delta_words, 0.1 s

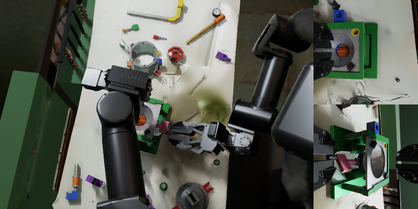R 52 1061 228, -86 45 24, 27 0 96, 11. L -58 950 272, 2 100 -2, 26 1 97, 7. Camera 1105, 0 96 30, 100 0 0

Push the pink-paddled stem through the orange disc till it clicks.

R left 2 up 7 near 2 tipaway 0 close 4 L right 0 tipaway 0 close 1
